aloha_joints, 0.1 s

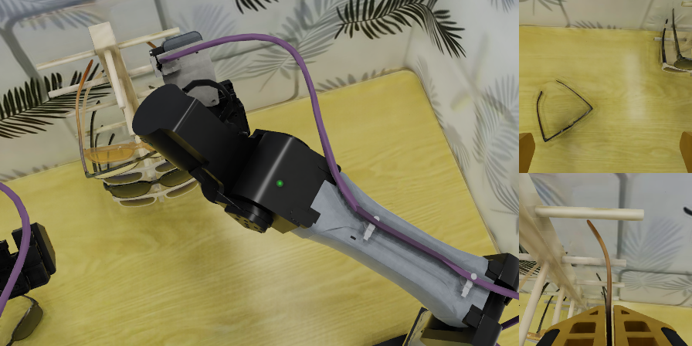R joints 43 96 110 -54 30 26, 378 11 359, 82 8 -56, 7 -100 -4, 1. L joints 13 76 97 -83 5 10, 269 280 315, 48 2 -88, 4 -100 -1, 93. Camera 43 26 1056, 29 -10 -95, -32 -95 0
[0.232, 1.324, 1.698, -1.454, 0.085, 0.178, 1.00, 0.753, 1.683, 1.919, -0.938, 0.531, 0.454, 0.01]

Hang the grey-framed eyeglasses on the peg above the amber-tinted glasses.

[0.232, 1.324, 1.698, -1.454, 0.085, 0.178, 1.00, 0.736, 1.740, 1.978, -0.928, 0.526, 0.442, 0.00]
